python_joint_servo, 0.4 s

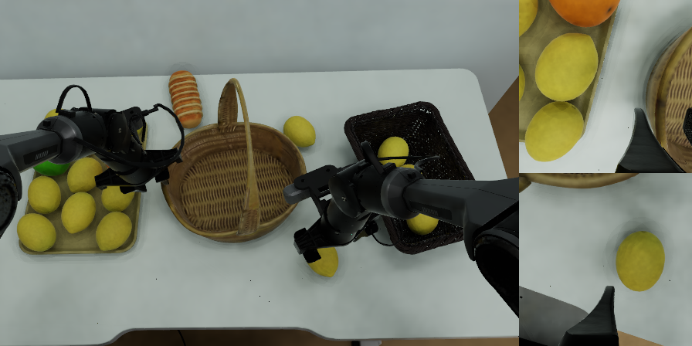R joints 30 110 -52 2 36 3, 258 -139 100, -3 -2 -100, 41 -91 0, 79. L joints -17 117 -67 -9 34 -27, 379 173 106, 16 -15 -98, 27 -94 19, 35. Camera -1 6 849, 47 -3 -88, -2 -100 2
right.servo_j([0.521, 1.917, -0.901, 0.037, 0.637, 0.058])
right.gripper.move(0.079)
left.servo_j([-0.290, 2.036, -1.178, -0.149, 0.586, -0.472])
left.gripper.move(0.035)

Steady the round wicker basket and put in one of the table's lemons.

right.servo_j([0.522, 1.921, -0.904, 0.040, 0.630, 0.052])
left.servo_j([-0.294, 2.045, -1.186, -0.164, 0.572, -0.476])
left.gripper.move(0.034)
